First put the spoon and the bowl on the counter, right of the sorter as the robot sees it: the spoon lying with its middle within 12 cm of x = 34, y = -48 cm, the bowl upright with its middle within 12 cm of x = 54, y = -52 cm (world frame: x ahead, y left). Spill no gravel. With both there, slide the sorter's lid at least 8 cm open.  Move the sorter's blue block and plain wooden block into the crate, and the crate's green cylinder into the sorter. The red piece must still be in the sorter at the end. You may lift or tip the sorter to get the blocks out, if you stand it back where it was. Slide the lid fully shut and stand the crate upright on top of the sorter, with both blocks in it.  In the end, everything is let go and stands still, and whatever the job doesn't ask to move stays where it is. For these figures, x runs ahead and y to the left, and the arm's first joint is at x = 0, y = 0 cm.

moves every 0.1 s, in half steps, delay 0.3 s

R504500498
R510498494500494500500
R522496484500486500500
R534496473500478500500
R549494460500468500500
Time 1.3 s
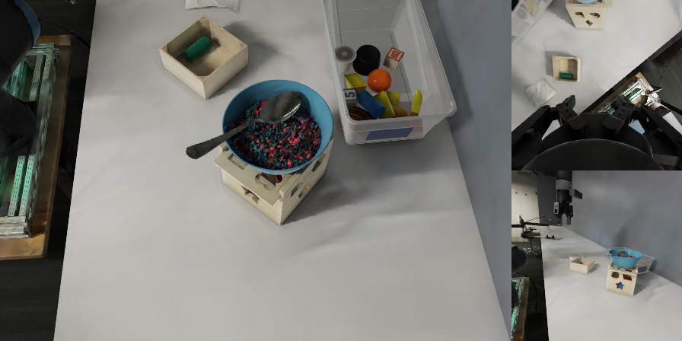C564 R437638395499600499439499421085

R563494448500460500500
R575494436500452500500
R585494423503444501500
R594496413503438501500
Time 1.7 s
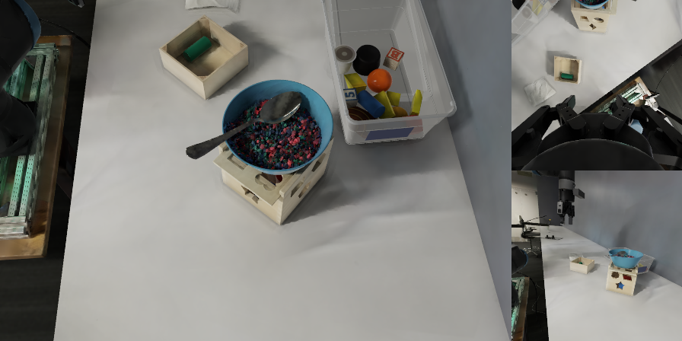C564 R441637391499600499447499415085

R598498403503434501500
R601502395502430499500
R603506388502428499500
R603510383500428500500
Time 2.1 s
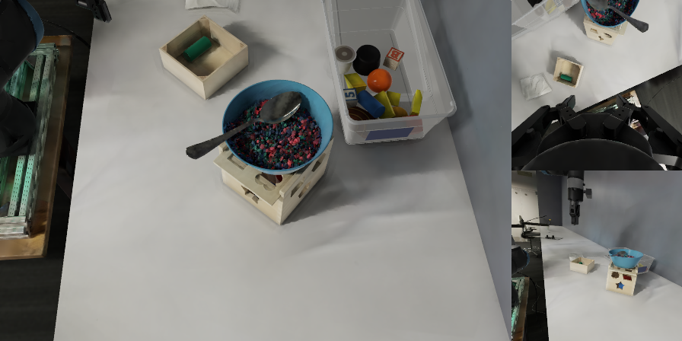C564 R452636382499600499468499405085

R601514378500428500500
R596518378500428500500
R588522379500432500500
R582524384500436500500
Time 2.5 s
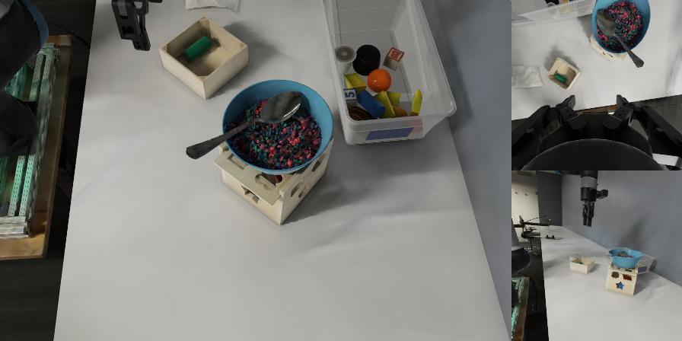C564 R464637369499600499498499400085

R571526390502440499500
R563526400502446499500
R553524413502454499500
R542520429500464500500
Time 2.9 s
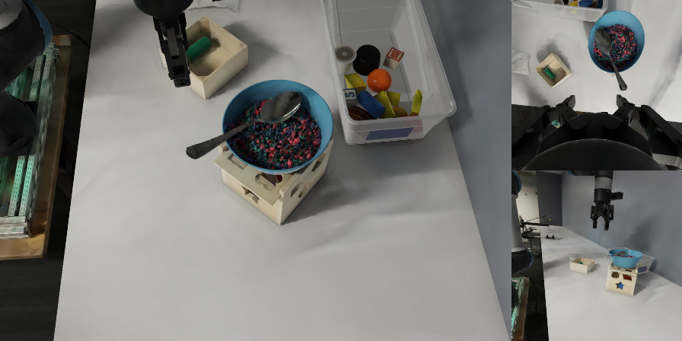C564 R475639355500600499526499403085

R530516446500474500500
R518510466500484500500
R511508480501490502500
R504504490
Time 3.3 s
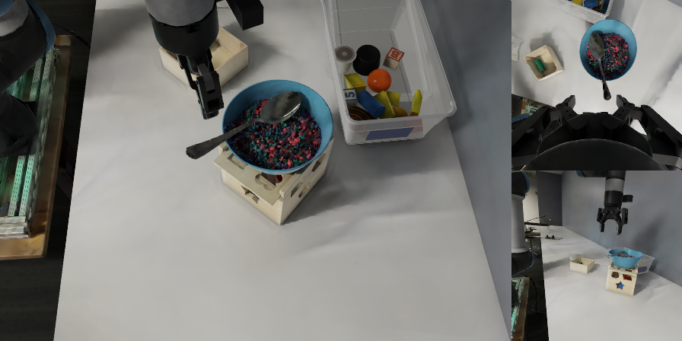C564 R481641345500600500543500410085

R502504495
R500504496
R499504498
hold
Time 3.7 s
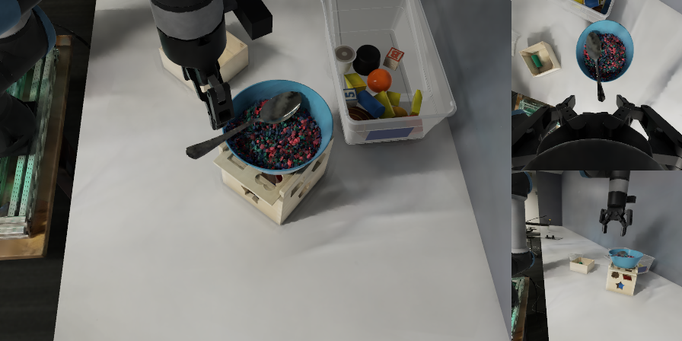C564 R482642342500600500547500411085

hold
hold
hold
hold
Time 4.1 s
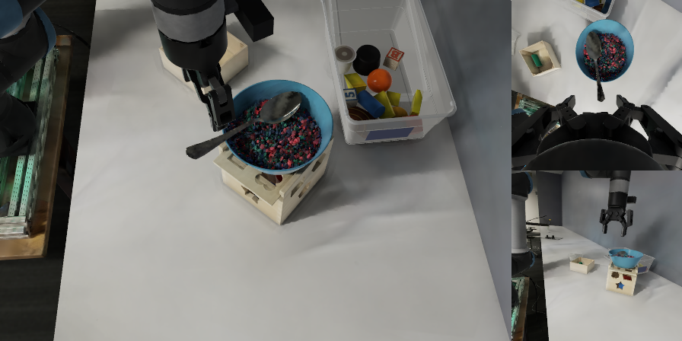C564 R482642342499600500547500412085

R502526495500496500500
R504584483500484500500
R500640474499472498500
R497656473499468498500
R496626480500474500500
R495586487500482500500
R496548495500490500500
R497526499
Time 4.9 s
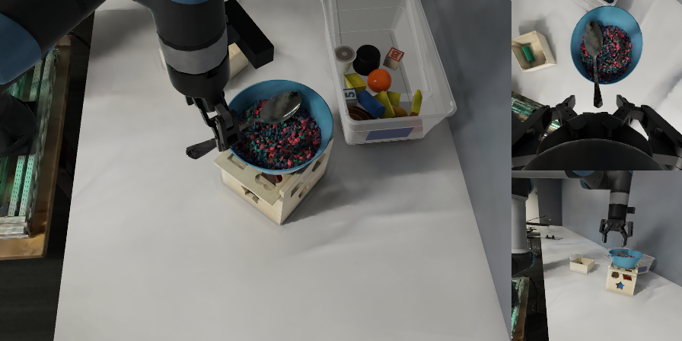C564 R482657339500600500556500417085

R500512500
R500508500
hold
hold
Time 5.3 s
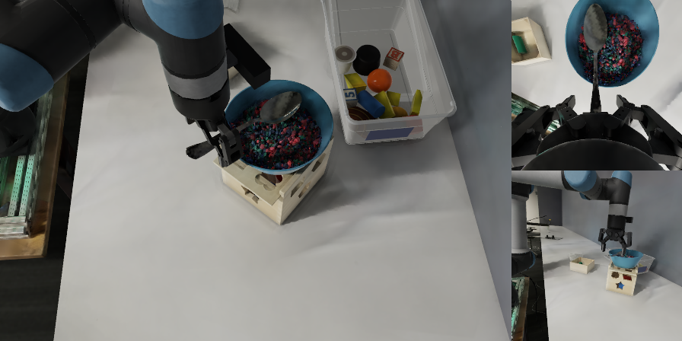C564 R482663338500600500559500419085

hold
hold
R500498500500500500460
R500496500500500500460
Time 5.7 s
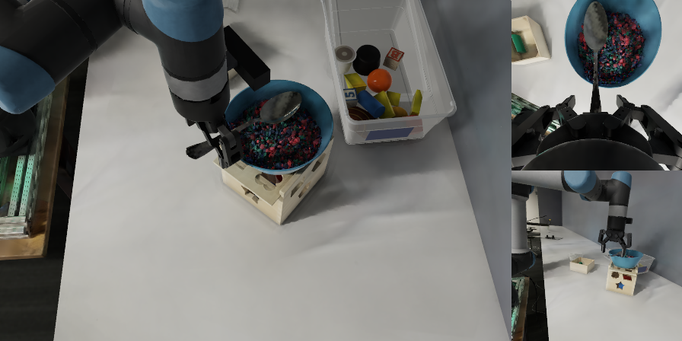C564 R482664338500600500560500420085

R500496500500500500460
hold
R500496500500500500460
R500496500500500500460
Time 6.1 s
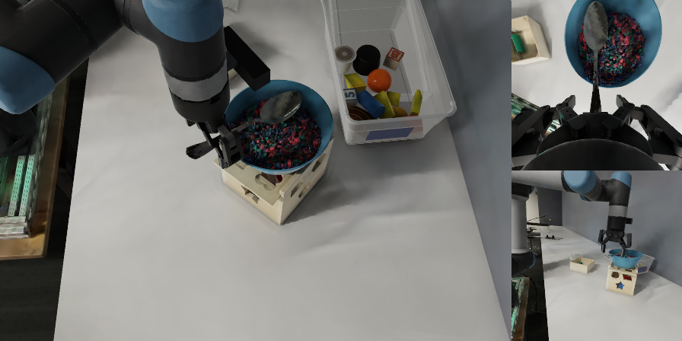C564 R482664338500600500560500420069

R500496500500500500460
R500498500500500500460
R500498500500500500470
R500498500500500500480
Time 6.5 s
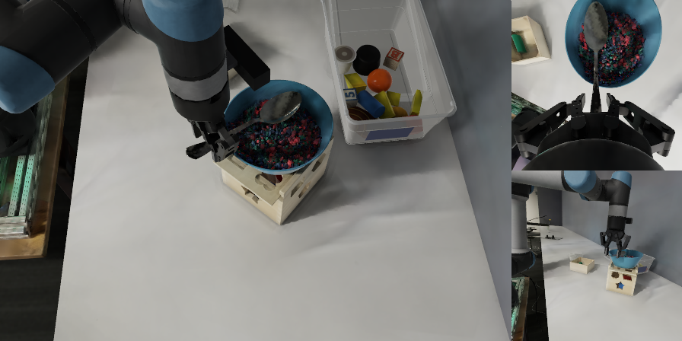C564 R482663339500600500560500420030

R500498500500500500480
R500498500500500500480
R500488500
R500478500
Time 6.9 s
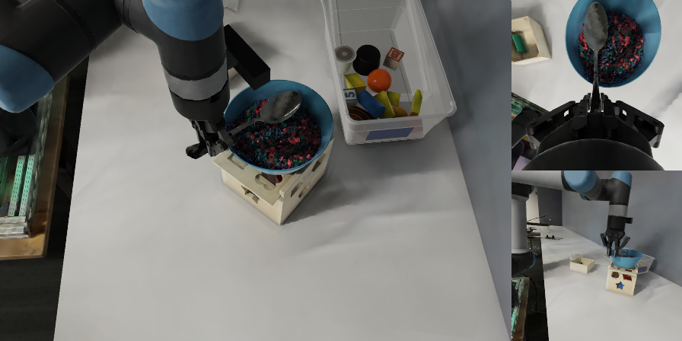C564 R482663339500600500560500420020

R500468500
R500462500
R500458500
R500454500
R500454500
R500452500
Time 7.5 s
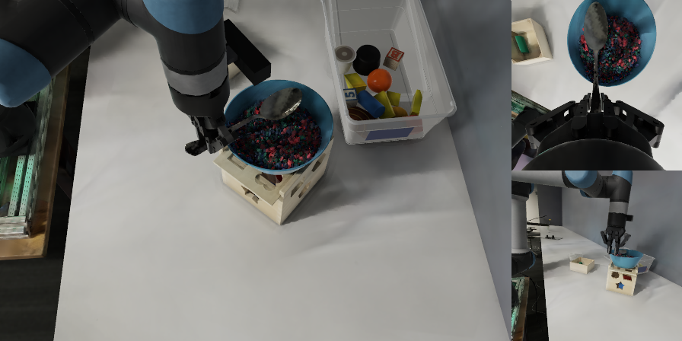C564 R482659338499600500560500420020

R500462500
R498474501
R498484501
R498490501
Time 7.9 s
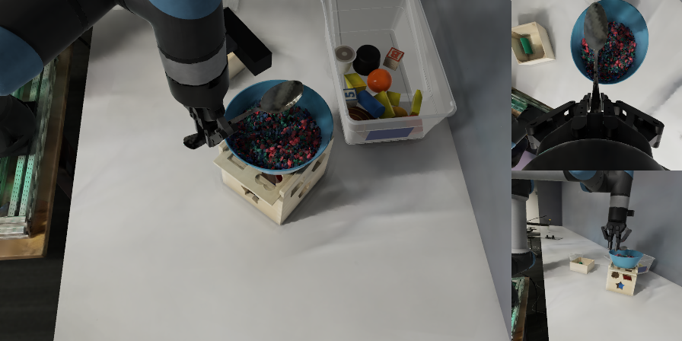C564 R482654338499600500560500420020

R498494501
R500494500
hold
hold
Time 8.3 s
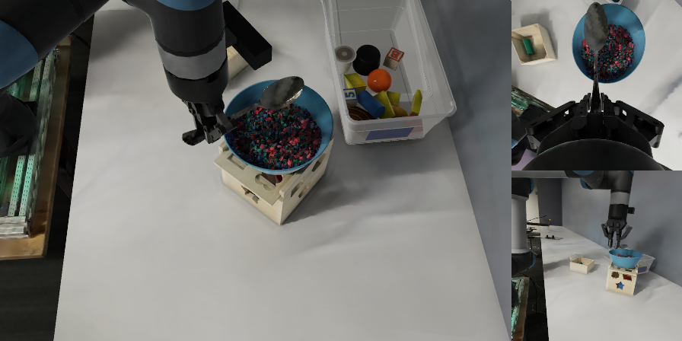C564 R482653338499600500560500420020

hold
hold
R491504478502500499490
R466510419507500495490
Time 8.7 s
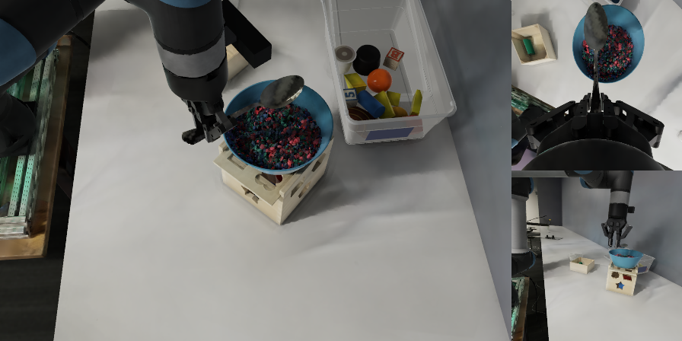C564 R482652338500600500560500420020

R426516342511500491490
R381524272515500485490
R392522302514500488490
R364524282513500484490
R354522294510500483490
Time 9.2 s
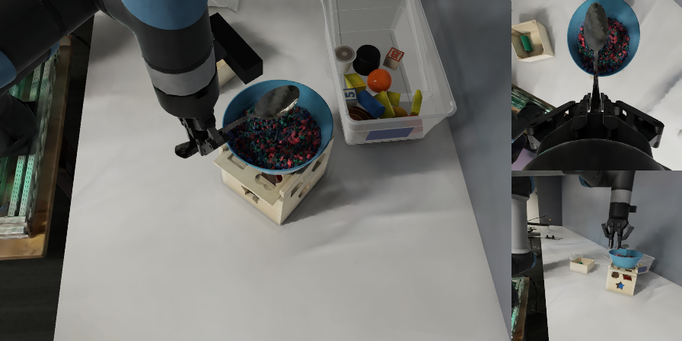C564 R477653327502600503560501420020

R382520341507500486490
R397518372505500487490
R432516420503500492490
R459514452
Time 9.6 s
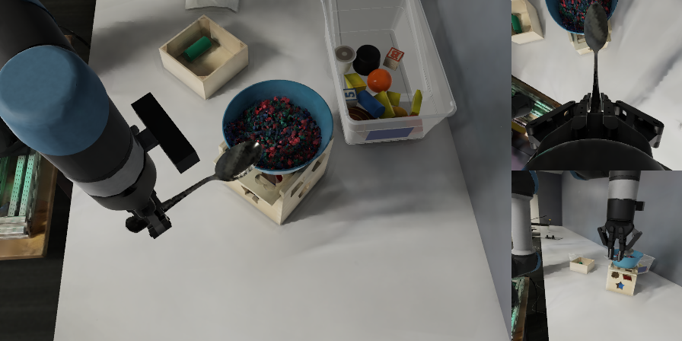C564 R461654301509599507560501420020

R477512475
R489510489
R496510495
R499510498
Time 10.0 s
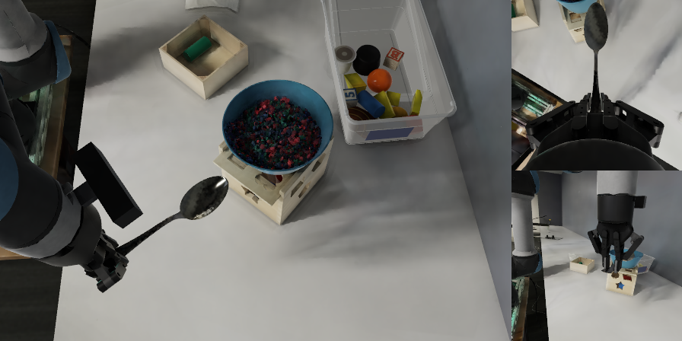C564 R453655291512599508560499420020

R502508499
R503504501
hold
hold
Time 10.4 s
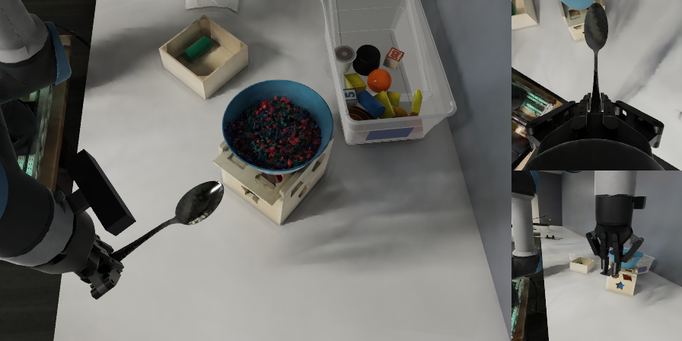C564 R452656291512599509560500420020

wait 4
R499514492
R493554468
R485614437
R471678410
R456732393
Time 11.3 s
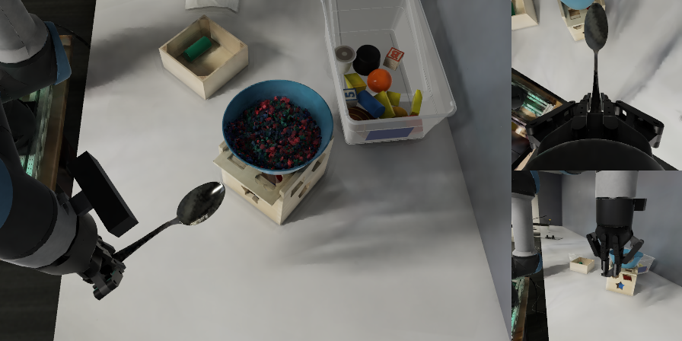C564 R452657290512599509560500420020

R460696415
R447712420
R440712434
R437706446
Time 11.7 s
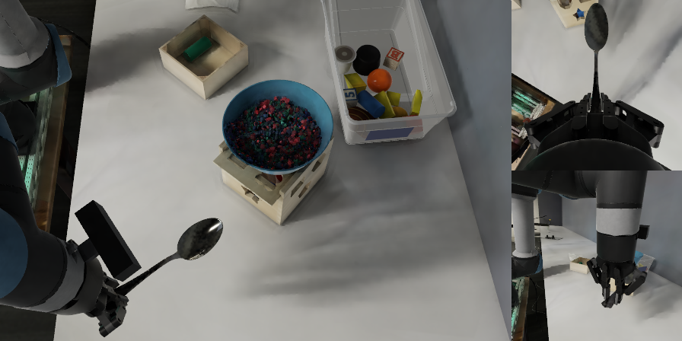C564 R449678280512599509560500420020

R443674461
R457622475
R472574486
R484540494
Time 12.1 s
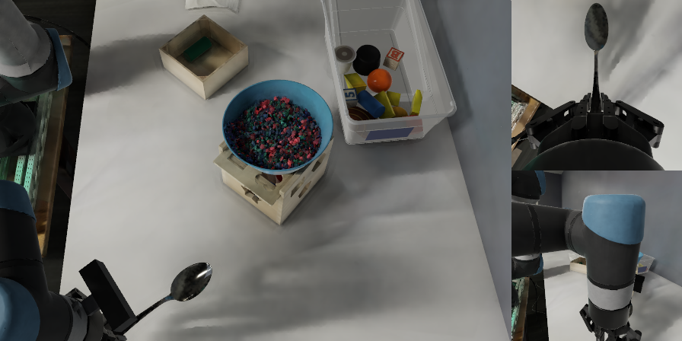C564 R443702272512599509560500420020

R490520496
R493512499
R495506498
R496504500
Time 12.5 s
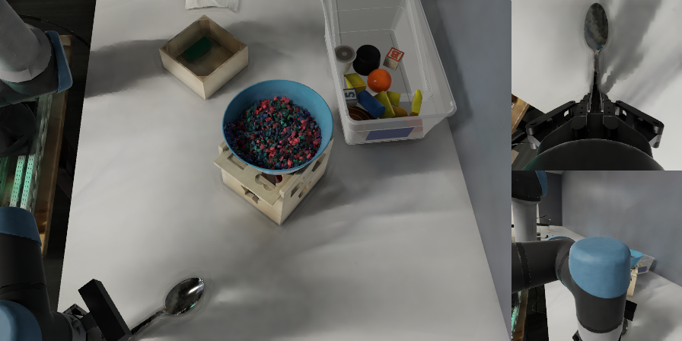C564 R440711271512599509560500420020

R497502499
hold
hold
hold
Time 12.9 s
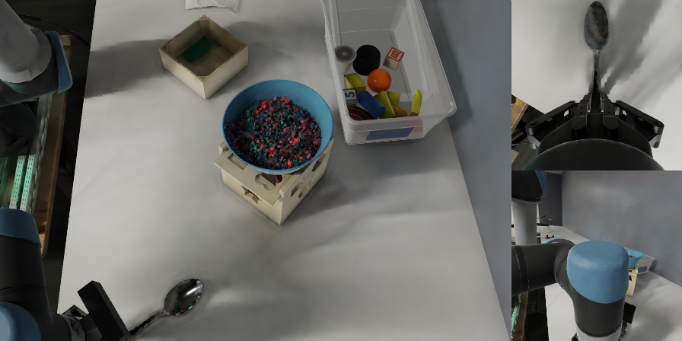C564 R440711270512599509560500420020

hold
R501498502500500500514
R501498502500500500514
R501498502500500500514
R500496500500500500514
R500486500500500500507
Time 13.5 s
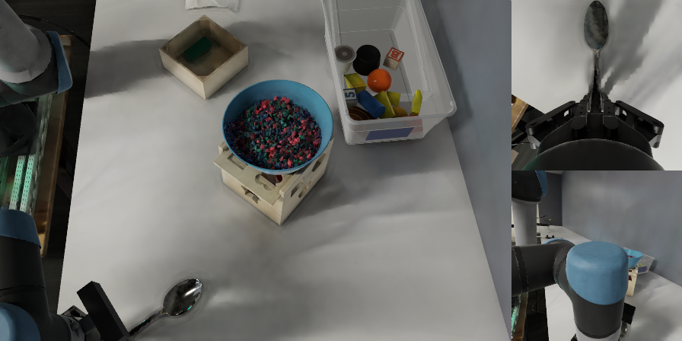C564 R440712270512599509560500420020

R500474500
R502462499
R502454499
R501448497
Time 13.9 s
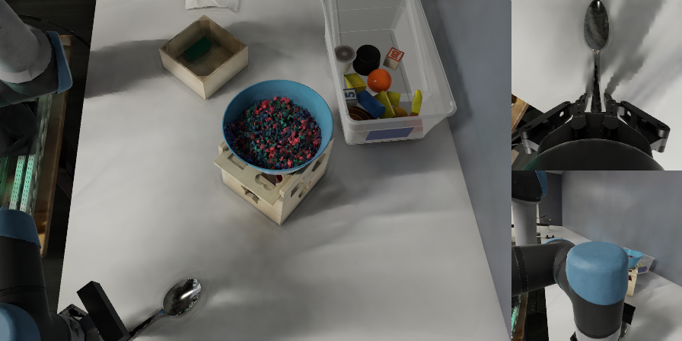C564 R439711271512599509560500420034

R501446497
R501444497
R501444497
R501444497
